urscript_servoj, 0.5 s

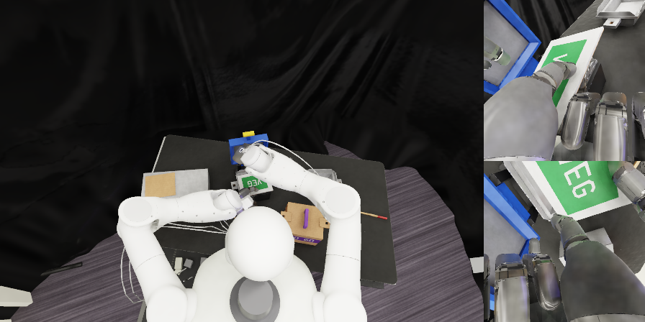R joints 100 -12 -16 69 -96 31 -7, 557 29 206, 10 -19 -98, -87 -50 0, 35, tips -43 -76 203, -42 -123 202, -23 -72 106, -6 -78 95, 15 -80 89. L joints 95 -35 -27 105 92 -36 12, 461 -23 158, 62 -76 -17, -33 -7 -94, 1, tips -38 93 192, -38 104 193, -18 76 104, 0 81 93, 21 83 87. Camera 10 32 1243, 48 1 -88, 2 -100 0
servoj([1.7399, -0.2086, -0.2707, 1.2020, -1.6683, 0.5328, -0.1275]) # right
rq_move(161) # right
set_thumb([-0.043, -0.076, 0.203]) # right
set_index([-0.042, -0.123, 0.202]) # right
set_middle([-0.023, -0.072, 0.106]) # right
set_ring([-0.006, -0.078, 0.095]) # right
set_little([0.015, -0.080, 0.089]) # right
servoj([1.6517, -0.6069, -0.4631, 1.8393, 1.6076, -0.6346, 0.2154]) # left
rq_move(252) # left
set_thumb([-0.038, 0.093, 0.192]) # left
set_index([-0.038, 0.104, 0.193]) # left
set_middle([-0.018, 0.076, 0.104]) # left
set_ring([0.000, 0.081, 0.093]) # left
set_little([0.021, 0.083, 0.087]) # left

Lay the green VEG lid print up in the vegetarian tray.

servoj([1.7399, -0.2112, -0.2707, 1.2028, -1.6683, 0.5328, -0.1287]) # right
rq_move(163) # right
servoj([1.6292, -0.5830, -0.4745, 1.8057, 1.5916, -0.6269, 0.2030]) # left
rq_move(255) # left
